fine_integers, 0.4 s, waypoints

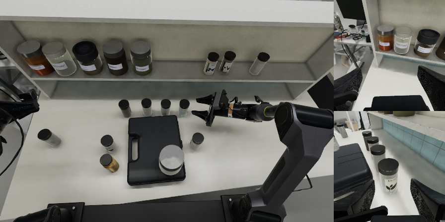R 397 -191 87, 38 85 -36, 91 -41 1, 60. L 298 375 309, 88 22 -41, 25 -97 1, 97. Camera 14 -21 694, 51 -5 -86, -5 -100 3
39723,-19095,8662,-18260,-11897,-12641,5969,29800,37531,30891,-25146,-3228,-16221,9656

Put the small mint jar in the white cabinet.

39432,-18335,8534,-17963,-11931,-12471,5998,29805,37543,30886,-25150,-3242,-16219,9646
